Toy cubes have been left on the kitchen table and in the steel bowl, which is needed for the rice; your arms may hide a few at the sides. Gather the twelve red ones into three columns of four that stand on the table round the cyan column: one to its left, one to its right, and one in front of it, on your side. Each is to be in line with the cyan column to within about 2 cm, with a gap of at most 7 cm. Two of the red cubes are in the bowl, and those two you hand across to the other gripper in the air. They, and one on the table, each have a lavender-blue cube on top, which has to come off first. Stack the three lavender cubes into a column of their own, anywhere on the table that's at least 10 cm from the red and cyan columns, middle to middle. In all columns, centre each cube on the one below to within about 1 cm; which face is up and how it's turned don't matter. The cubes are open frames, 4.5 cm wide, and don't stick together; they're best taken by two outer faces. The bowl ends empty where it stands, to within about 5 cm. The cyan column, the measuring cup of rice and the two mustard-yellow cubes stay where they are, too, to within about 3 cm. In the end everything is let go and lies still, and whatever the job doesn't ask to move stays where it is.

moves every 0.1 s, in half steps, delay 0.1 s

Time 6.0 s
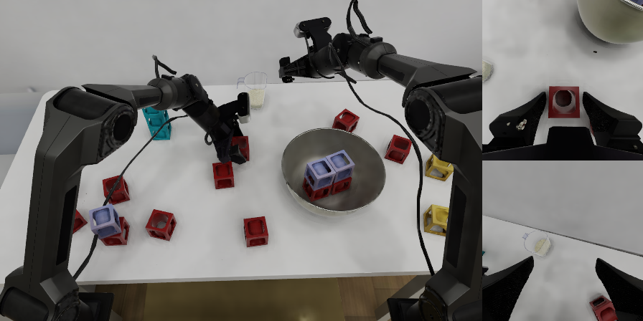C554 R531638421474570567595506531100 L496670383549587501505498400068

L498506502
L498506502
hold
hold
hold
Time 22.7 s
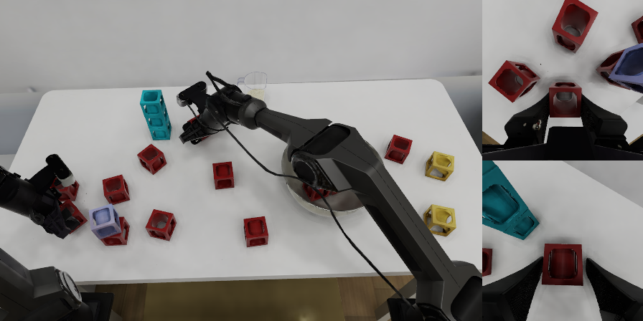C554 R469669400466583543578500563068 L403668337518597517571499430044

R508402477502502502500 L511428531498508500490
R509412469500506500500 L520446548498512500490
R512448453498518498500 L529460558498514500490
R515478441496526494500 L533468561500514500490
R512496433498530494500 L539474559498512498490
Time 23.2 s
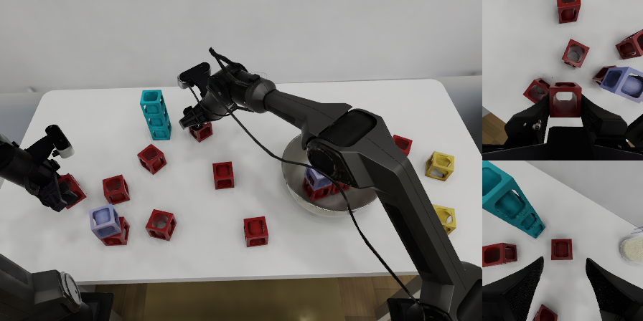C554 R473654395469584544582500558068 L406656346519597516566500425044

R511502435501532494500 L541476559498512498490
R513500439506532496500 L545476554498512500490
R511496441508530499500 L549476554498512500490
R511494443510528503500 L552478550498510500490
R511492443512526505500 L554478548498510500490
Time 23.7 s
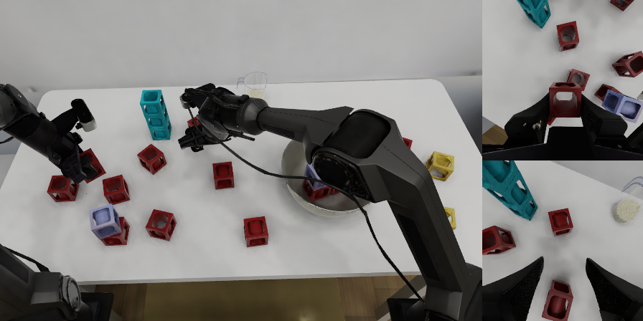C554 R479657381486586548592494538068 L415652359521597515559500419044

R511492443515524507500 L556478545498510500490
R509492441517522509500 L558478543498510500490
R507490445515518511500 L555480538498510500490
R502490452515514513500 L549482530498508500490
R499490460513510511500 L540486523498506502490
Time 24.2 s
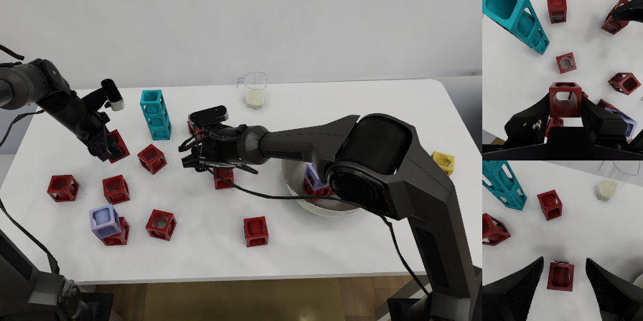C554 R484658369495582557598492520068 L428648368522597513552499415044

R494490474509506509500 L523490514
R492490479507504509500 L519490510500504502490
R492490481507502507500 L517490509
R492490481507500507500 L519490508
R490490481507500507500 L517490509500504500490
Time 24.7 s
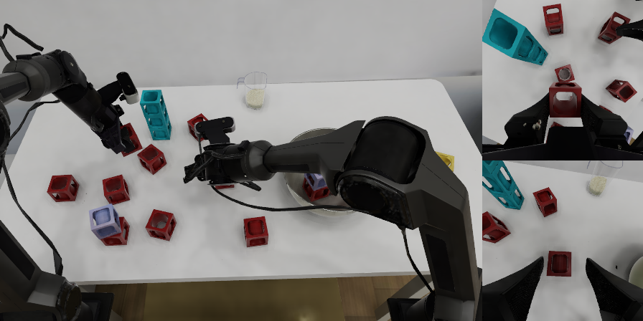C554 R486658364496579561599495514068 L434647372522597512550499413044

R490490481507500507500 L515490507
R491492483505500508500 L513490507
R491492483505498508500 L515492507
R489492485504498506500 L513492507
R487492489504498506500 L506492505
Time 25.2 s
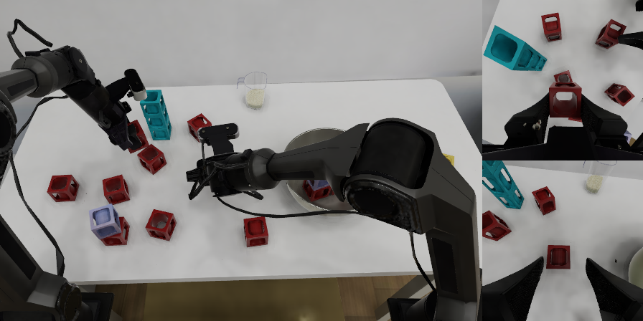C554 R487658361495578562599497511068 L437647373523597512548499412044

R487490493504496504500 L500492502
R488490495 L496494500
R488492495 L496494500
R486492495 L496494500
R488494497 L496494500
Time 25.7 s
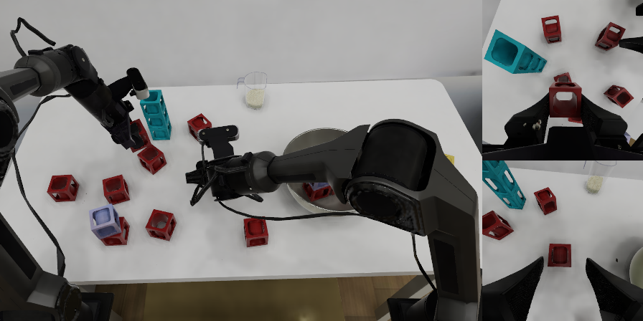C554 R487657360494577563599498512068 L438646374523597512548499413044

R492496499 L498494500
R496496500 L498496500
hold
hold
hold
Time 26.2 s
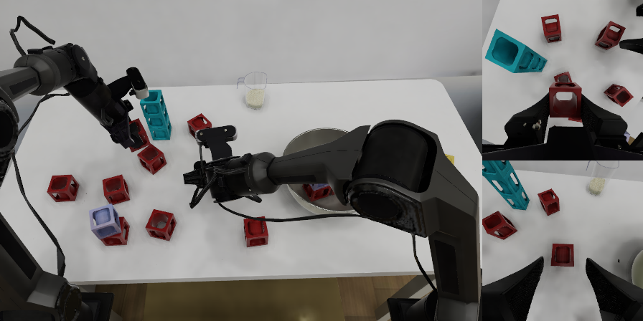C554 R486657359492577564599499513068 L438646373522597511548499412044

hold
R497514506 L509526507500502502490
R493528511 L517550513
R493536513500502502500 L519564516498502504490
R495536508 L515556513
R499538512 L509542507
R501540516 L504530504
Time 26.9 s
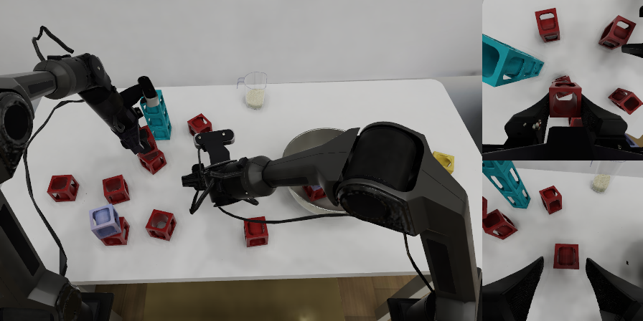C554 R484660360491576564599501514068 L441654375521597509547498412044

R503540518 L502526502
R505536518 L502524502
R505530514 L502522502
R503528514 L502520502
R505528514 L502518500
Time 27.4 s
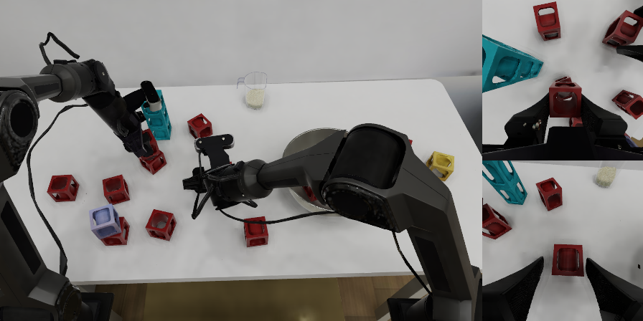C554 R483665362491576564599501514068 L441657375520597509547498412044

R505528514 L502518500
R507526511 L504518500
R507520509 L504516500
R507516507 L504514500
R507512507 L504512500
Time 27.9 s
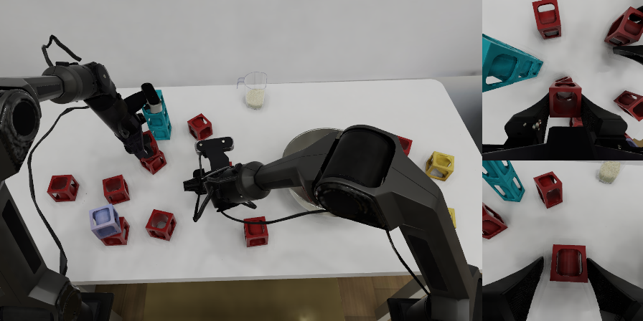C554 R483669363490576564599501514068 L440658376520598509547499412044

R507512507 L504510500
R507512507 L504510498
R509512507 L504510500
R506508505 L504508500
R504504504 L502504500
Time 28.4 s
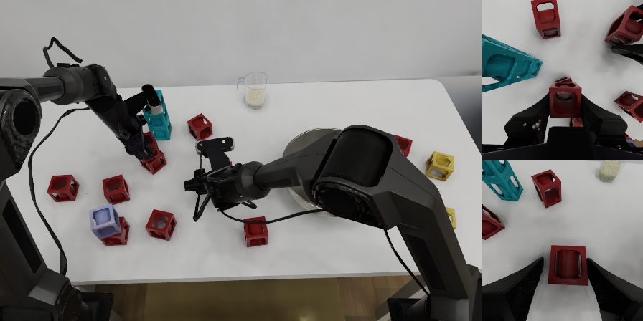C554 R484670363491576564599500513068 L441659375520597509547499412044

hold
hold
hold
hold
R500500500500500498460 L500500500500500500524
R502500500500500498460 L500500500500500500524
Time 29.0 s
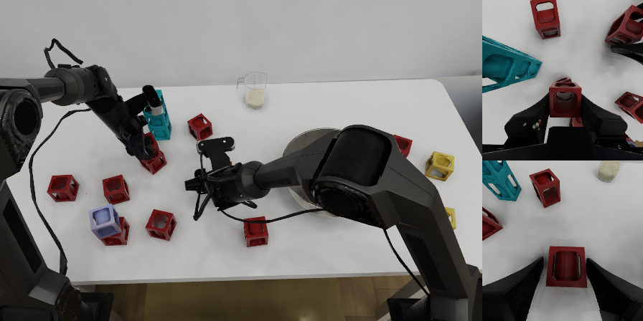C554 R484670364491576564599500513060 L441659375521597509547499412047

R502480500500500498468 L500480500500500500518
R502462500500500498477 L500458500
R502438502498498496477 L502424500500506500500
R502416506496494494477 L500396498500512502500
R502434518489486489490 L508408473500522504500
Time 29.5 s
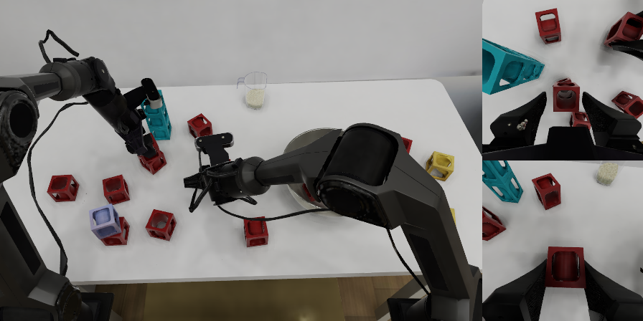C554 R484666364492578563599499514044 L442653376521597510546499411067

R504464528483478483490 L516430450499530506500
R501488532481472484490 L522460432497536508500
R499498532479468486490 L526478424497538508500
R493504533481464490490 L523492418495538508500
R487504533481460494490 L519496418497538506500
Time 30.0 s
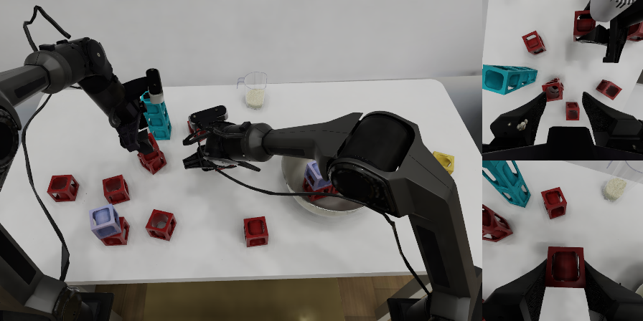C554 R483659371490585552595493530044 L446642367521598507527501404067

R483498536486456499490 L517502418497536506500
R477490538488454505490 L515504416497536506500
R475484542495454508490 L513510419499536506500
R472478547499454512490 L510514423499534506500
R472474549503456514490 L508522427501534506500
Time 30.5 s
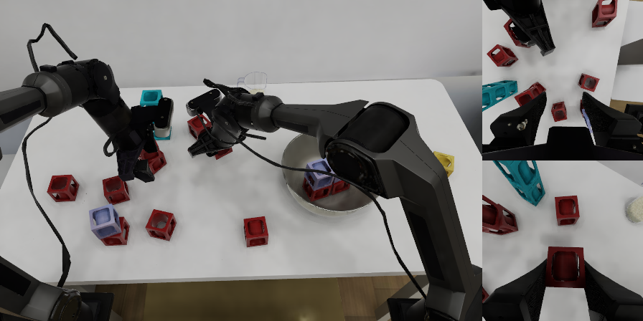C554 R481659379476589539583498556044 L451643350519598499502499400067

R472468549507456515490 L506528431501532506500
R481476532507470511490 L502520458502522504500
R484474529509474511490 L501522466502518504500
R484474529509476511490 L499524470504516502500
R485472531511474511490 L499528468502516502500
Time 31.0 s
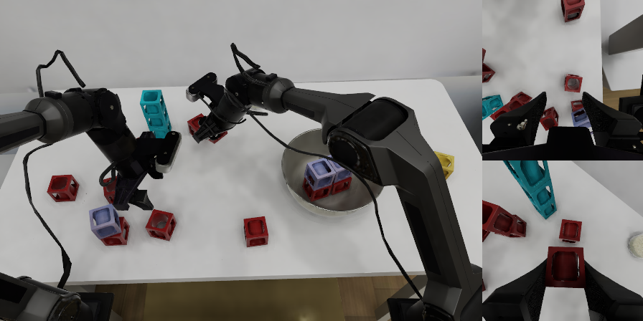C554 R477655388460585534567502574044 L453648338517598495485497401067

R488476521509482509490 L498518480502512502500
R491478517509486507490 L501516486502508502500
R491480515509488507490 L501514488502506500500
R491480517509488507490 L501516488
R492480519509490507490 L501514490502504500500
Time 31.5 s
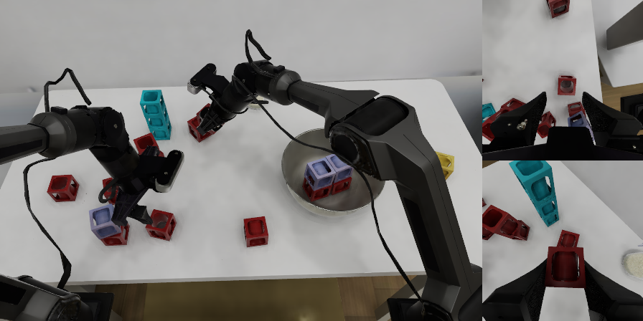C554 R476652392452582532558501582044 L453653333516599494478498402067

R492480519509492507490 L501514492
R491480517507492507490 L501514492500504502500
R493480515507492507490 L501514490
R493482513507492507490 L501512490
R495486508504496506490 L499510492
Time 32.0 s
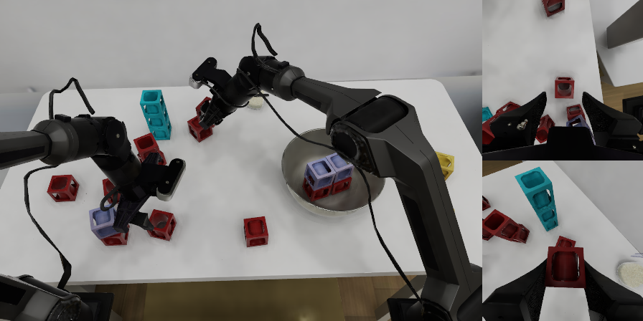C554 R476650396448579533553500585044 L453656332515599495476499403067

R494490504 L498506496
R494490502 L498504498
R494490502
R494490502
R494490502
R496490502
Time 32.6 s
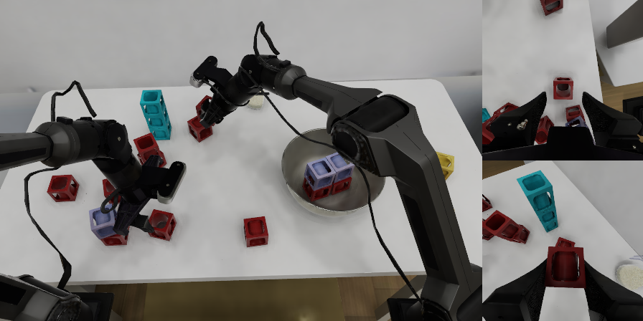C554 R475649396446578532552500586044 L453656331515599494476498403067

R496492502
R498494502
R498494502
R498496502
R500496502
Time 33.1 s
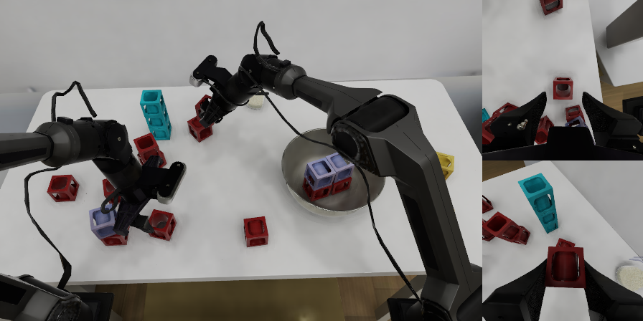C554 R475649396446577533552500586044 L453657331515599494475498403067

hold
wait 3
R477514512 L500516502500502500500
R460528521502498502490 L498530504
R452542522 L499538506
R464548507 L503528508
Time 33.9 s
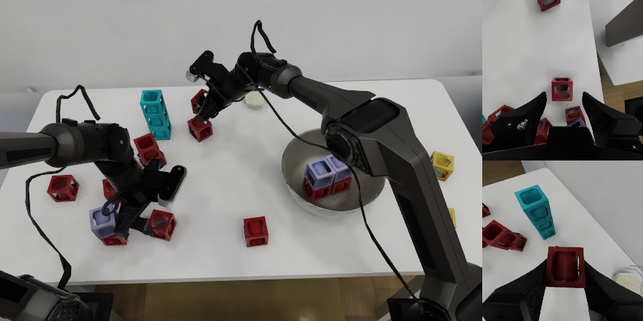C554 R471649401444574536552498585044 L453660331514599493474497404067

R480544496494498497490 L503528508
R491536493494500497490 L502530506
R495530492 L502532504
R496526494 L502528504
R496524494 L502522504
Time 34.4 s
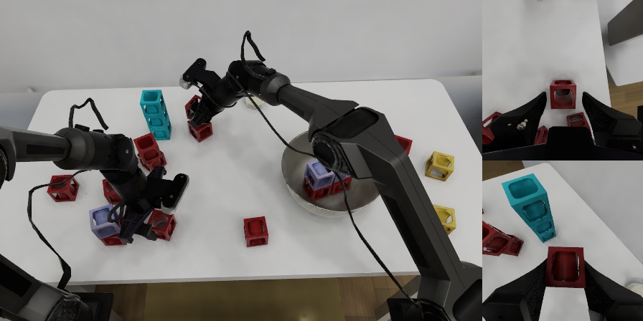C554 R468654402444575534551499586044 L453666331514599493474497404067

R498522496 L502518504
R498522496 L502516502
R496522496 L502516502
R496522496 L502516502
R496518496 L502512502
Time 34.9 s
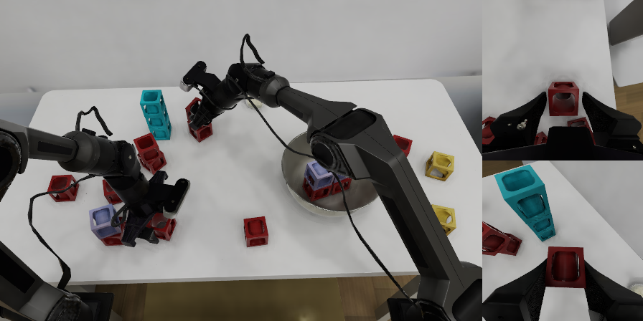C554 R468656402444576534551499586044 L453670331515599493474497404067

R496514494 L502506502
R496512494
R498512496
R498512494
R498510494
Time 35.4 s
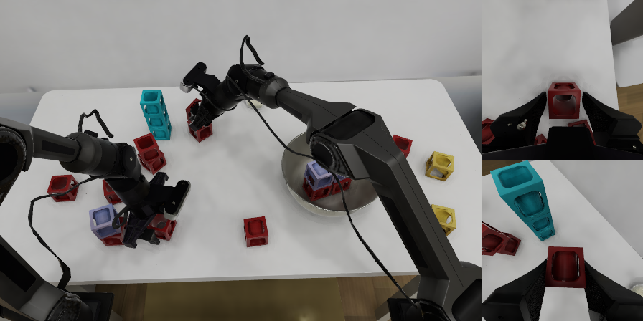C554 R468657402444576534551499586044 L453671331515599494474498403067

R498508496
R500508496
R500506498
hold
hold
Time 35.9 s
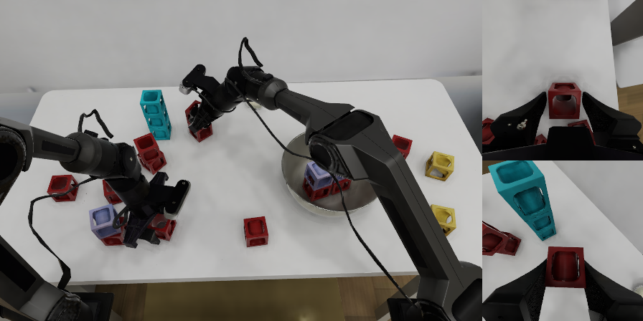C554 R467658401445576534551500586044 L453671331515599494474498403067

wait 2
R500500500500498500524 L500500500502502500460
R502500500500498500524 L500498502502500500460
R508480495500498498518 L502478502500500498467
R511460491 L502458504500498498476
R523434486501494494500 L504424504500494498476
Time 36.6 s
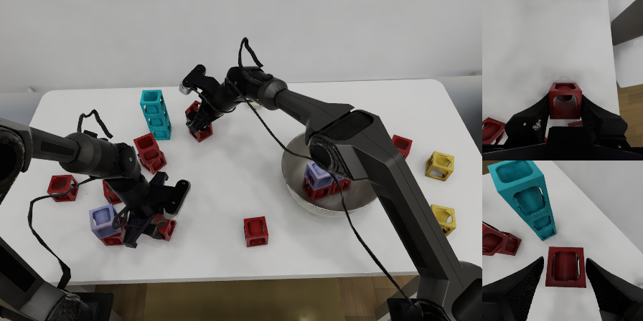C554 R467658401444576533551500586068 L453670331515599495474499403044

R533412483505490490500 L502400504500490500476
R551424482507484483500 L491396509498480502490
R569448482506482477500 L481404514498472502490
R559476489504486482500 L481436512498476502490
R565486487504486480500 L470456523498474502490
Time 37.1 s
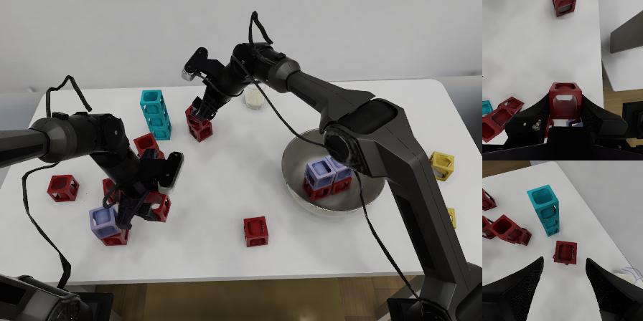C554 R473644398447579531544494590068 L453653334517599497486499401044

R571486480504482480500 L457470536498472504490
R580484473504480478500 L446476549500468504490
R584480473504478478500 L440484551500468504490
R586484471504478478500 L438494547498468502490
R586488469502478478500 L436498546498470502490
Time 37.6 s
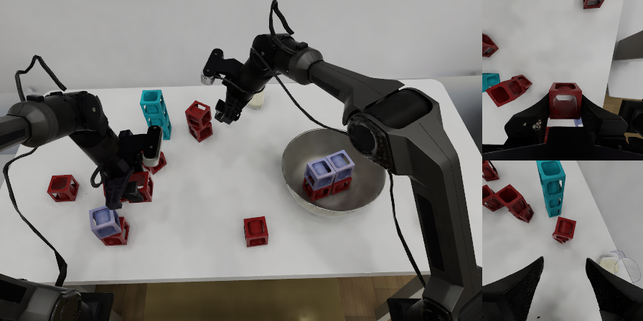C554 R487642393454585527532488594068 L444649342516599501507500400044

R586492467502478478500 L438500547498470502490
R586494467500478478500 L438502549498470502490
R586496467500476478500 L442500553498468502490
R586498467500476480500 L445500557498466504490
R585502465498476480500 L449498560498464504490
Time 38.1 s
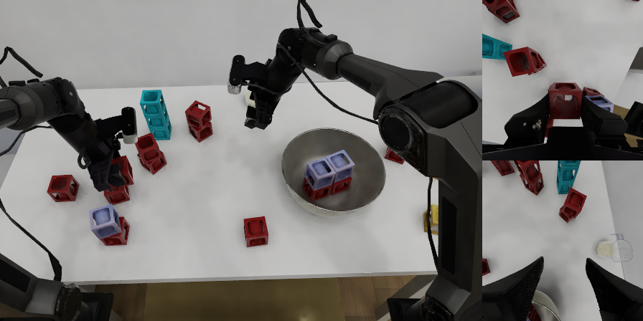C554 R502641387462590521516484597068 L432650353515599503530499405044

R585502465498476480500 L451498564498464502490
R585504463496476480500 L455498566498462502490
R585504463497474482500 L458500568498462502490
R585504461495474482500 L462500567500460502490
R585506459495474482500 L466500569500460502490
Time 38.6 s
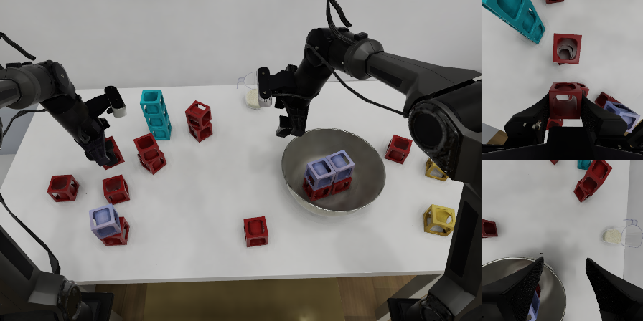C554 R517641380470594514498484599068 L423651367513599507554499416044

R583506455493474483500 L470500571500460502490
R582506453491474485500 L472500573500460502490
R580506451491474485500 L476502572500460500490
R580506449491474487500 L480504572500458500490
R574504450489474489500 L484504570500460500490
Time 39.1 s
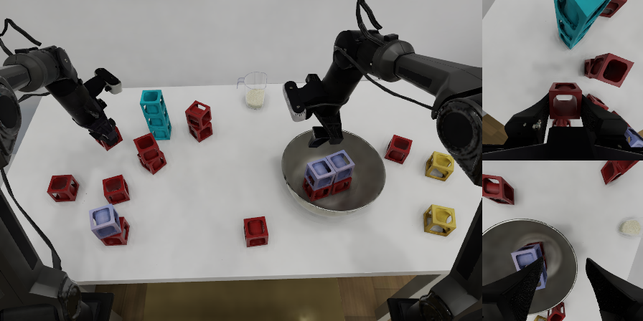C554 R532642372476597506481489597068 L418654382511599511575499434044

R564504454489476489500 L489502559500464500490
R555502459491480491500 L492500549500472500490
R538502469493486493500 L495498531500482502490
R532502473494490495500 L498496524500486502490
R530500473494490497500 L500496524500488502490
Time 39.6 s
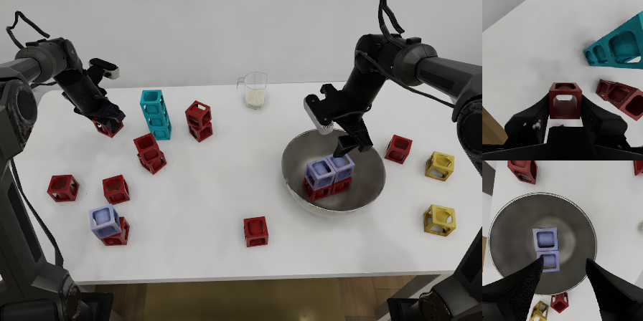C554 R542643366481598500468494595068 L415656392509599513588499452044

R530500473492490497500 L500496524502488502490
R528500476494490497500 L502496522502490502490
R526500476494492497500 L502494520502490502490
R526500476494492497500 L502494522502492502490
R526500476494492497500 L500492520502492502490
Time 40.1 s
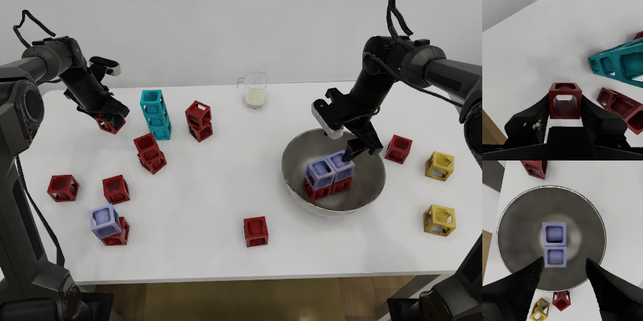C554 R545643364482598497463496593068 L415658396508599514591498460044

R522500478494492497500 L500492518502492502490
R518500480494494497500 L501492512
R515498485494496497500 L501490508
R511498487 L500490504
R511498487 L500488504
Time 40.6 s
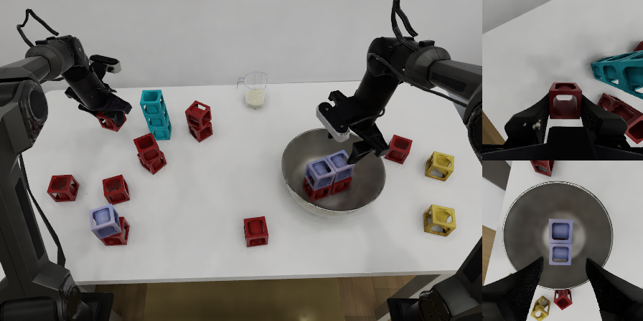C554 R547643362483598495461498592068 L415658399507599515593499464044

R511498489 L500490504
R509498491 L500488504
R505500494 L500490502
R502500496 L500494502
L500494502
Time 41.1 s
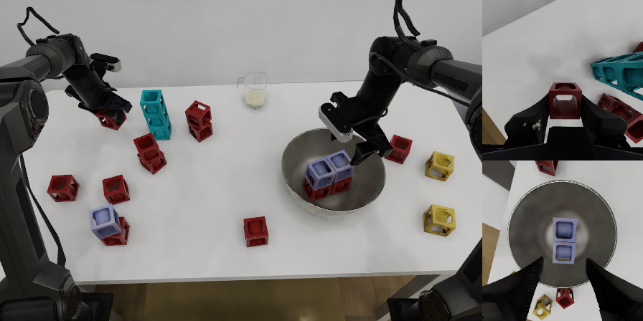C554 R549643361483598493460500592068 L415657399507599515593499464044

L500496502
hold
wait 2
R500518500502504500500 L503528508
R498534500 L505552514
R498542504502506502500 L507568517
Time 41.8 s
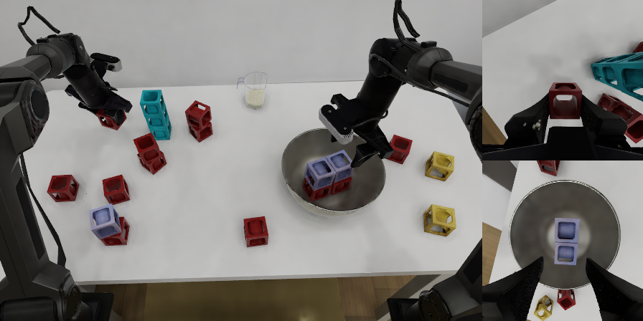C554 R549644360484598492460501592068 L416658399506599515593499463044

R497536508504506502500 L505562518
R497540508 L503544514
R497542506 L501528510
R495542506 L501522508
R495538508 L501520506
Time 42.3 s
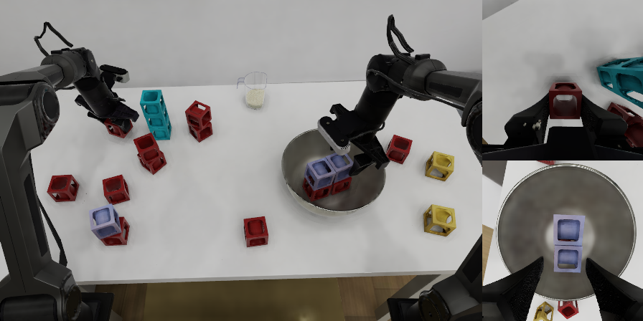C554 R549651359484599494461499592068 L416667401506599514593499463044

R495532506 L500520504
R495528506 L500520502
R495526506 L500520502
R495526506 L502520502
R494528504 L502520500
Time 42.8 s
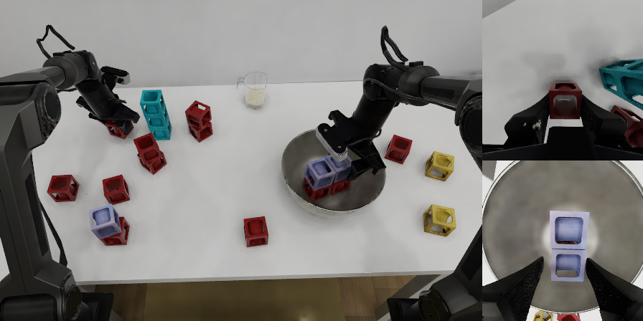C554 R549655360484599494462499592068 L416669401506599514593500463044

R494522504 L502518500
R494516504 L502514500
R494510504 L500512500
R494510504 L500512500
R494510504 L502512500
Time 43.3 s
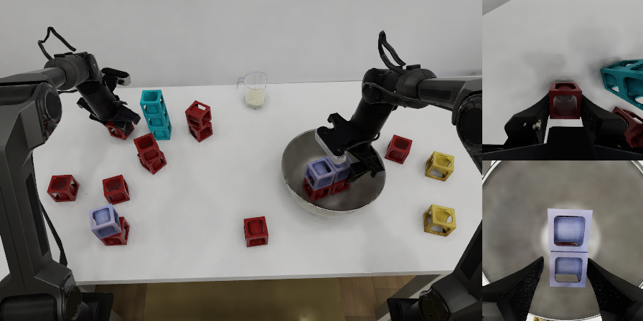C554 R549657360484599494462499592068 L416670402506599514593500463044

R496508504 L502510500
R496504502 L502506500
hold
hold
hold
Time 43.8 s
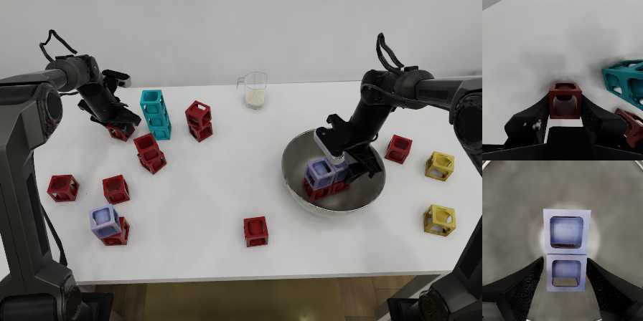C554 R549659360483598495463499593068 L416671401506599515593500463044

R500500500500500500460 L500500500498500498524
R500498500500500500460 L500500500498500500524
R500476500500500500468 L498480500498500500518
R498456502500500500476 L498458500
R498418502504500502476 L498428500
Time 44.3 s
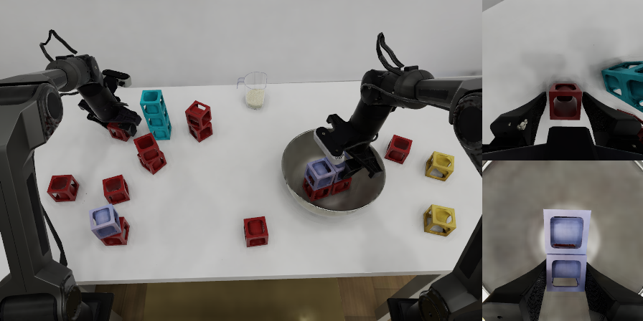C554 R549658360483598494462499593045 L417671402507599515593499464067

R500388502508500501476 L498402496
R482390503510502501490 L502402478500488502500
R464404505510504501490 L504416457500478502500
R442438505506504499490 L507438441498470504500
R428462504 L509456435498470504500
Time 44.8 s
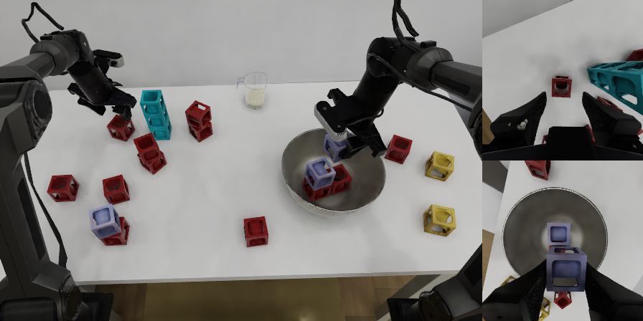C554 R544641362481598499463494593045 L418655399506599516595499470067

R424480502500504500490 L508464431498468504500
R422494501 L506466433502468504500
R423504496 L505470435504468504500
R421506495496504498490 L505472437506468503500
R423508492496504498490 L505480435506468503500
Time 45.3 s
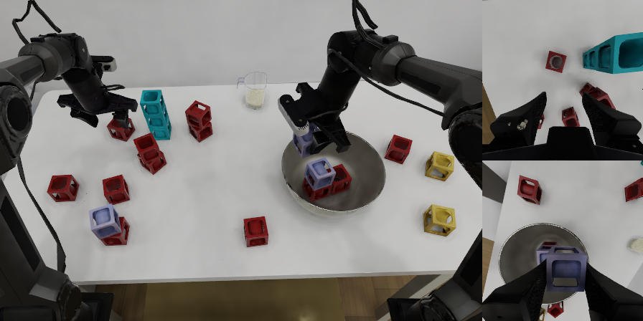C554 R527639362480598500464493593045 L421648384501599515600500492067

R423510492496504498490 L503484436506470503500
R425514488 L500492434506470501500
R427518486498504498490 L500498434508470501500
R428522484498504498490 L499508436508472501500
R429526486 L499516438508474501500
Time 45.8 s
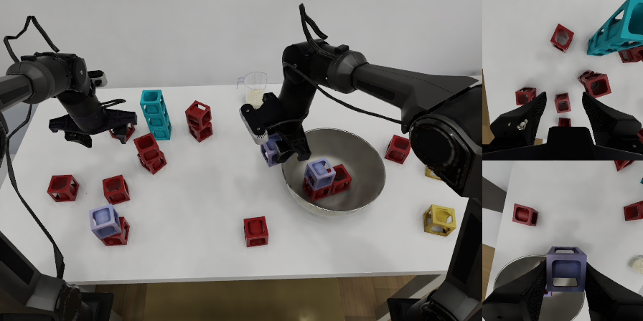C554 R511643359481598496465497593045 L422646369497598518599501514067

R453516494500504498490 L497510462506482501500
R460518497 L497514468506486501500
R462518499 L498516472506488501500
R462520497502504500490 L497520470506488501500
R472512500 L498512480504492502500
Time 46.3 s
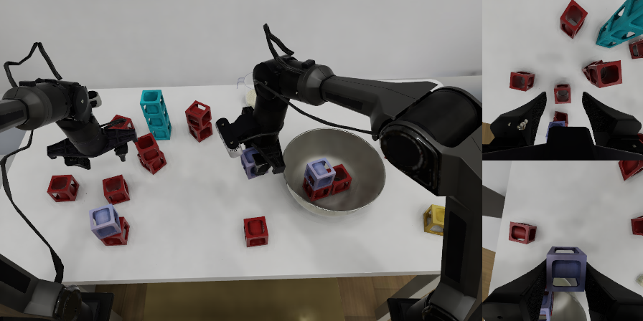C554 R501649356483598494466500594045 L423650360495598519596500526067

R480512502 L499512488504496502500
R482510503 L497512490504498502500
R482512505 L497514490
R484512503502502500490 L497510492504498502500
R486510503 L498508494
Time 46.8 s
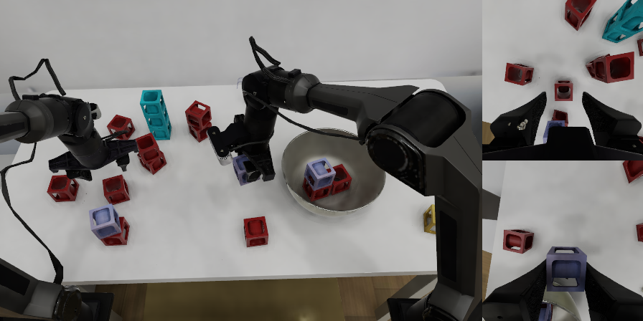C554 R498653355483598493466501594045 L423654356494598520595499530067

R486508503 L498508494
R486506505 L498508494504498502500
R486504505 L498508494
R488500505 L498504496
R493496507
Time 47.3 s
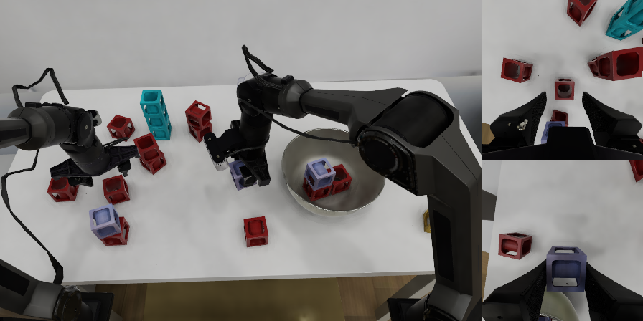C554 R496656354484598493466501594045 L423656354494598521595499532067

R495494506 L498496502
R495492506 L496496502
R495492506 L496496502
R495492506 L498498502
R497494506
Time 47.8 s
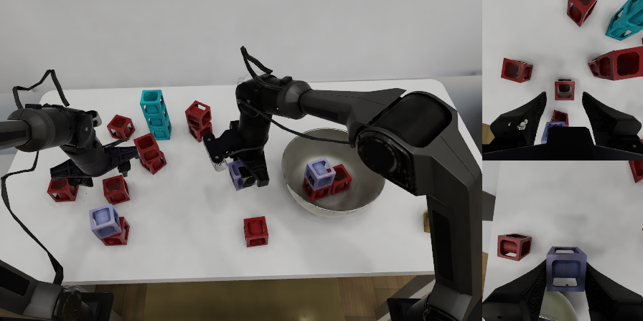C554 R495657355483598493467501594045 L423656354494597522595499532067

R498496504
R498496502
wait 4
R492528499498498502490 L500518500
R486552495497498506490 L500532500
R481566494497498506490 L502540500500500502500
